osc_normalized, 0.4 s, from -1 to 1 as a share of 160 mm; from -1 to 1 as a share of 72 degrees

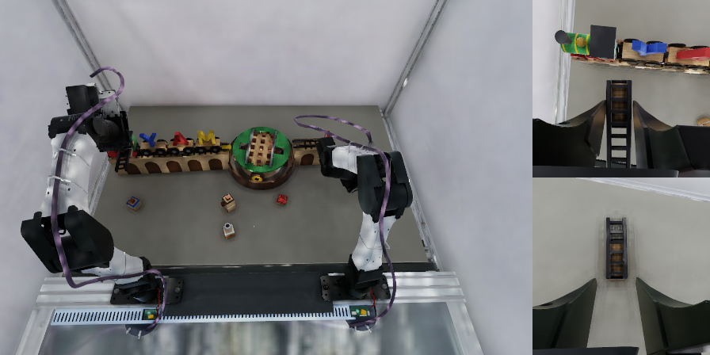R 350 -379 50, 17 -85 -50, -98 -20 2, 51. L 365 374 242, 64 7 -76, 14 -99 2, 32. Camera -184 -23 902, 54 -2 -84, -2 -100 2

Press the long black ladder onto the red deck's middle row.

[0.000, 0.000, 0.000, 0.000, 0.000, 0.000, -0.22, 0.403, -0.589, 0.059, 0.006, -0.017, -0.076, 1.00]
